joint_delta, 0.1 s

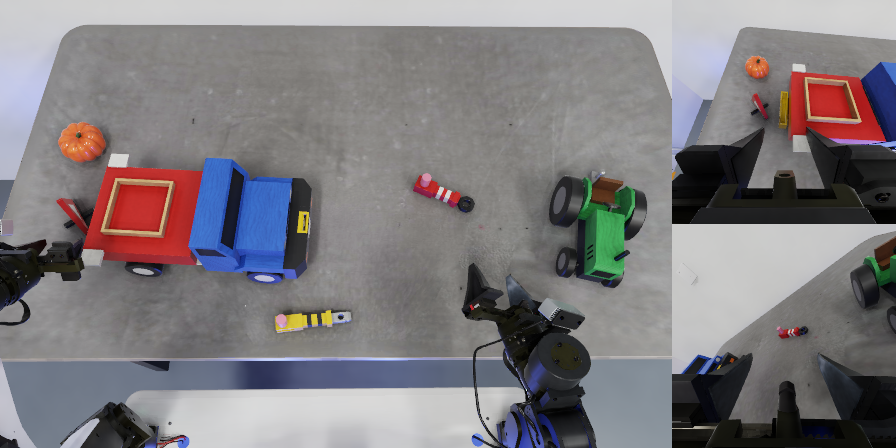R joints 7 1 0 -12 -4 38, 235 -260 117, 95 17 -27, -3 -80 -59, 88. L joints 40 66 45 -32 33 28, 283 415 149, 71 -9 -70, -3 -99 10, 59. Camera 9 -5 835, 41 -1 -91, -1 -100 1

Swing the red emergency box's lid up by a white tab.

L508448458503510511494
